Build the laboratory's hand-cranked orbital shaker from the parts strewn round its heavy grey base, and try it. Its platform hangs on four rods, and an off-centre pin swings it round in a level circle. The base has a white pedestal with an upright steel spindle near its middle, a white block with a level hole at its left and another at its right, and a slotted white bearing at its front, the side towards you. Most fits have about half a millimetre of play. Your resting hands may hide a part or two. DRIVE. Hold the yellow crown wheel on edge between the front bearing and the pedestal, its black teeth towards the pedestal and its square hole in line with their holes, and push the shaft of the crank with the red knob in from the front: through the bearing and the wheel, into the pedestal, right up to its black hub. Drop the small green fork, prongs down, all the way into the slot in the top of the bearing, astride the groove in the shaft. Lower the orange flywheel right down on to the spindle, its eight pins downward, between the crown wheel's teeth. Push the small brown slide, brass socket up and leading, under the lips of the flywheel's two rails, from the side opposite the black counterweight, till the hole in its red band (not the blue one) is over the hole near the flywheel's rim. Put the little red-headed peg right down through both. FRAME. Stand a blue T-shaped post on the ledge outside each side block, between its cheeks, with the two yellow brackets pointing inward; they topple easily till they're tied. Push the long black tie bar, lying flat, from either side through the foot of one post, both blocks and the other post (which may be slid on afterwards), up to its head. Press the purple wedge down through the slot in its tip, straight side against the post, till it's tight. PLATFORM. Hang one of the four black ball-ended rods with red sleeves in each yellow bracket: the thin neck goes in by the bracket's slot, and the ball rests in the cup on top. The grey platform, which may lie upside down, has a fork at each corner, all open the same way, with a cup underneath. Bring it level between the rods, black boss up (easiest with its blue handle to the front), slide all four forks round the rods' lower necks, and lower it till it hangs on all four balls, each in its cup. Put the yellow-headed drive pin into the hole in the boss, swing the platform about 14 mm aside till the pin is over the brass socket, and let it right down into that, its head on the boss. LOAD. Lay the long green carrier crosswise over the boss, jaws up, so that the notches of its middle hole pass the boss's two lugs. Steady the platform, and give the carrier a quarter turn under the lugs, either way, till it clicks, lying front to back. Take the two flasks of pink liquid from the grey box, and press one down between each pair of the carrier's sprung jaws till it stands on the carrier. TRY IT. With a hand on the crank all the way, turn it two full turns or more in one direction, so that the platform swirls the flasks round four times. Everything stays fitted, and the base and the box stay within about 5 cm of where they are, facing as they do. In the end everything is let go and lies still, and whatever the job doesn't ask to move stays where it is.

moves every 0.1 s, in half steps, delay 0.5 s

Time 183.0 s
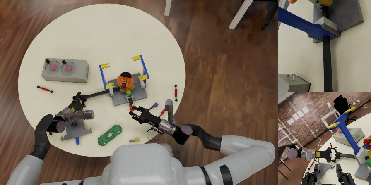C571 R489745316410496544534557575036e620720265 L420789347532561573520571432025e382719227

L525500506
L523498506
L521498505
L518498505
L514500503
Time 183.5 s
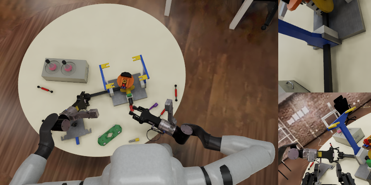C571 R489745316410496544534557575036e620720265 L424789348532561573520571432025e384721228

L514500503
L514498503
L514498503
L514498503
L514500503
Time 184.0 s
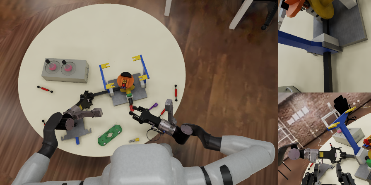C571 R489745316410496544534557575036e620720265 L429789349532561573520571432025e385724229

L513500502
L511498503
L511498503
L514500503
L514500503
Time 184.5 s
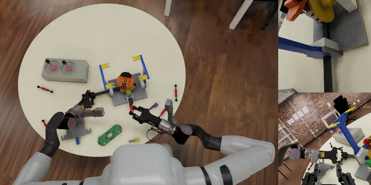C571 R489745316410496544534557575036e620720265 L431789350532561573520571432025e386725230

L513498502
L511498503
L510500502
L507500502
hold
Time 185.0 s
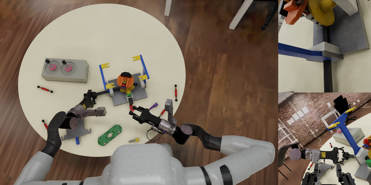C571 R489745316410496544534557575036e620720265 L433789351532561573520571432025e386726231

hold
hold
L507498502
L511498503501498501490
L514498503
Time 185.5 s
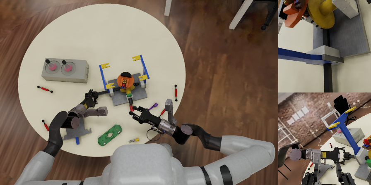C571 R489745316410496544534557575036e620720265 L435789351532561573520571432025e387727231

L514500503
L511500503
L513500504
L514500503
L514500503
L515500505
L518498505
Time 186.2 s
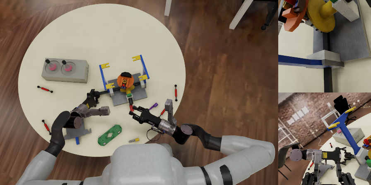C571 R489745316410496544534557575036e620720265 L437789352531561573520571433025e388729232

L514498503
L513500504
L514500503
L511500503
L511500503
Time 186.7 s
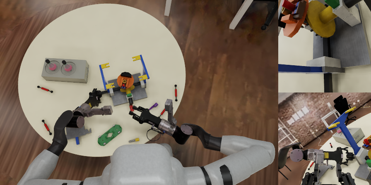C571 R489745316410496544534557575036e620720265 L441789353531561573520571433025e389730233

L513500504
L513500504
L511498503
L507498502
L507500502
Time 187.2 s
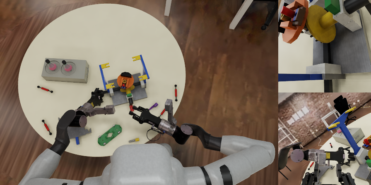C571 R489745316410496544534557575036e620720265 L443789353531561573520571433025e390732234

L508500503
L511500503
L511500503
L510500502
L510500502
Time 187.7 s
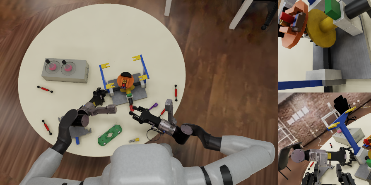C571 R489745316410496544534557575036e620720265 L446789354531561573520571433025e392733235

L508500503
L508500503
L508498503
L507498502
L504500501
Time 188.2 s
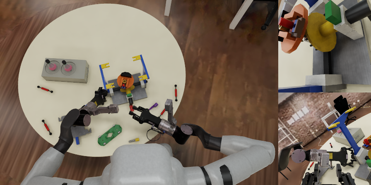C571 R489745316410496544534557575036e620720265 L448789355531561573520571433025e392734236

hold
hold
hold
L501498501500500500514
L501498501500500500508
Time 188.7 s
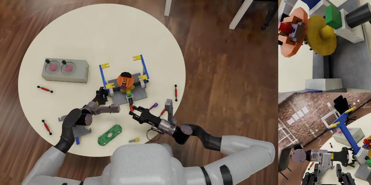C571 R489745316410496544534557575036e620720265 L450789355531561573520571432025e393735237

L500500500500500500506
hold
hold
hold
hold
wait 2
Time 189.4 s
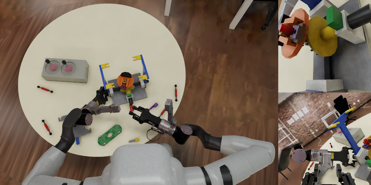C571 R489745316410496544534557575036e620720265 L450789355531561573520571433033e392733236

hold
L490496493501506507500e490490496
L469484474507522527500e468462484
L450474451513542548500e445430472
L439474434512552561500e440408466
L443482430506548558500e448408469
L463486450502532540500e468434481
L483494477500514517500e486470491
L497498494
L500498500
hold
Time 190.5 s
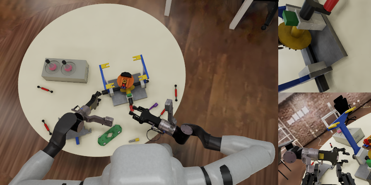C571 R489745316410496544534557575036e620720265 L440785345530566569474575439033e384722232

hold
L474492502497500503500e494484500
L412472501488500511500e480446497
L344436500481498521500e470404492
L313394499480496525500e472378485
L332376498485496522500e482384481
L388400499494496517500e493420484
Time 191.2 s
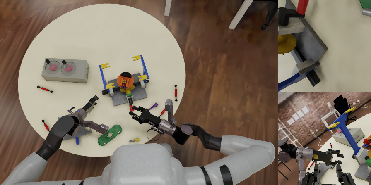C571 R489745316410496544534557575036e620720265 L437784340529570565459571442033e380713230

L449448502500498508500e499464490
L492488500
hold
hold
hold
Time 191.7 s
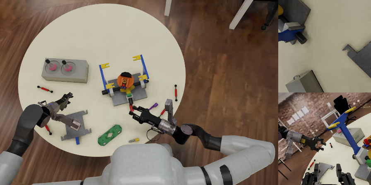C571 R489745316410496544534557575036e620720265 L403765338517583553451554432033e375693227

L496504496497502500500e500502500
L489514483491506503500e501504501
L478528466481510507500e500508503
L464538448474516511500e500514503
L450540437469520514500e500516503
L436542425464522515500e501518501
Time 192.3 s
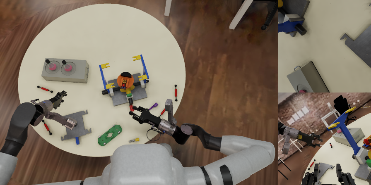C571 R489745316410496544534557575036e620720265 L400762337515584552449552431033e375689226

L428538419466522516500e501520501
L421532421467522518500e501518499
L421530421469520516500e501516499
L428520433474518514500e501514496
L442512448481514512500e501510496
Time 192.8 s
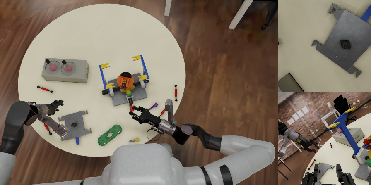C571 R489745316410496544534557575036e620720265 L391770324513594531436532430033e375691227

L464508468490508507500e501508496
L488504487e501504499
L497502497
hold
hold
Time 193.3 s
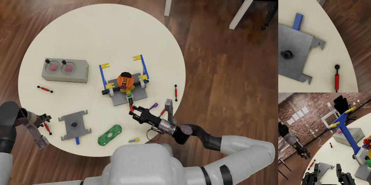C571 R489745316410496544534557575036e620720265 L371776304501600502420502440033e375695227

hold
R500502503501498499500e499500504
R497512511507494499500e494502514
R497526523513488499500e485504528
R495536532520484498500e479504542
R498542541526480495500e473500553
R502546548528474492500e469496560
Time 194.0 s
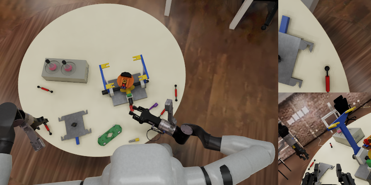C571 R489745316410496544534556575036e619720266 L369777303500600500419501441033e376696226

R510544554530472491500e468488564
R516540557531474486500e466482563
R520534556530476485500e468478559
R524524551526478486500e472476552
R522516543521484488500e478478541
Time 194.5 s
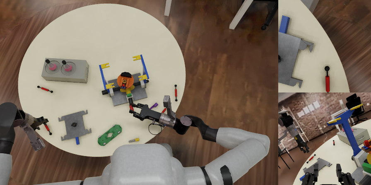C571 R489753321405493529523544587036e615720274 L369777303501600500419501441033e376696226

R515508530514490492500e487484524
R505502514506496497500e494494511
R501500504
hold
hold
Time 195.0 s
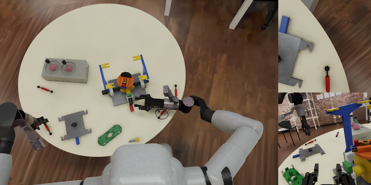C571 R493762332400499505505520598036e608716287 L369777303501600500419501441033e376696226

hold
R499504499501496499500e497498506
R500518492506488494500e486494517
R503536483514476489500e471488533
R513554479520466481500e458480546
R529566484527456474500e448470556
R551570493532450467500e439460558
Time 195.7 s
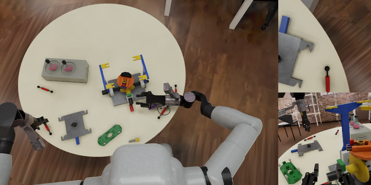C571 R495763334400501501502516599036e605714291 L369777303501600500419501441033e376696226

R573564510535448461500e435450557
R596552530538448455500e435444551
R605532552538452455500e438442543
R602514560535458458500e446446533
R584500558528468465500e457456525
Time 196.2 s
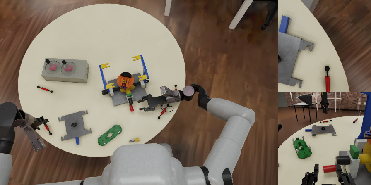C571 R500777329406521471471501596036e596708300 L369777303501600500419501441033e376696226

R554494542517482478500e473472512
R522494520507494490500e489486505
R507498504
hold
hold
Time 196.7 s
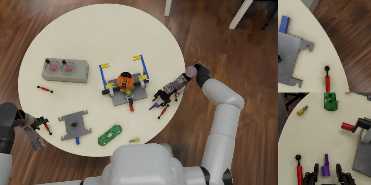C571 R522785336435558451436493577036e584698310 L369777303501600500419501441033e376696226

hold
R490510493e500506500
R472530477e503520497
R457546464e506530494
R464538465e506528494
R482518481e504516496
R497504494
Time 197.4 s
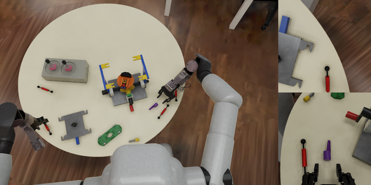C571 R527784340442565452432493573036e581695311 L369777303501600500419501441033e376696226

hold
hold
hold
R501502499500500500464
R500502500500500500464
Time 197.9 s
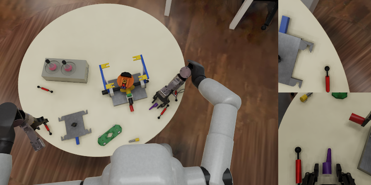C571 R520791335442565451432493573036e582699310 L369777303501600500419501441033e376696226

R500502500500500500476
R500502500500500500484
R500502500500500500484
R500502500500500500484
R501452499
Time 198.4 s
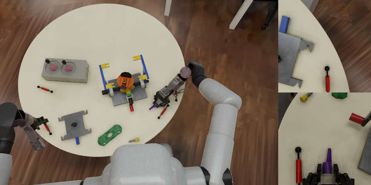C571 R521791335442565451432493573017e583698310 L369777303501600500419501441033e376696226

R501404499
R501422507
R498468507
R500496500
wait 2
Re501498499
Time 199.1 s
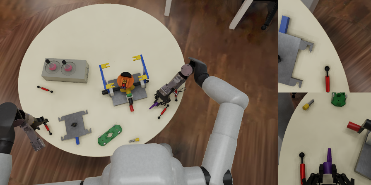C571 R521782334442565451432494573017e586693310 L369777303501600500419501441033e376696226

R500500503506498500490e506498497
R503504506511496500490e511498495
R501502507516494502490e517498492
R504502510520492503490e523498489
R501500513524490508490e527500488
R501496516527490508490e530500485
R498492518530488508490e531498484
R497486523534486509490e533498482
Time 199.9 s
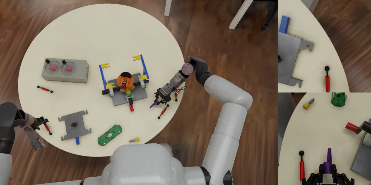C571 R521781335443568454430490571017e588690309 L369777303501600500419501441033e376696226

R497482525535486511490e532498481
R497476525534486512490e532500481
R497472525532486511490e530500479
R495470524534486509490e529500481
R495468521531486509490e524498482
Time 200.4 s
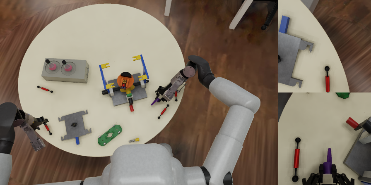C571 R522781340444576466424471559017e595690305 L369777303501600500419501441033e376696226

R495468518527486508490e522500485
R497472517523490506490e516500488
R497478511515492505490e513500490
R499488504508494503490e507500493
R497494500e503500497
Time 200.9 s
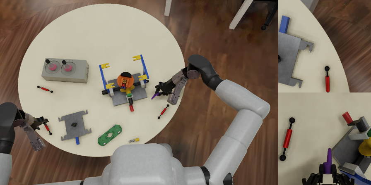C571 R522775347441579483421450536017e602690301 L369777303501600500419501441033e376696226

hold
hold
hold
hold
R501502501501500499490e500500500
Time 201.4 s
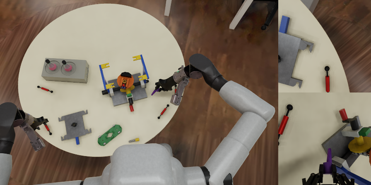C571 R522770351439579490421442522017e606690298 L369777303501600500419501441033e376696226

R503508509506500497490e499498501
R505516520511500495490e497496503
R509520530517500489490e494494506
R508522540523500489490e493490507
R506522547529496489490e491488508
R507522551534494487490e489488508
R503514555537490487490e487486510
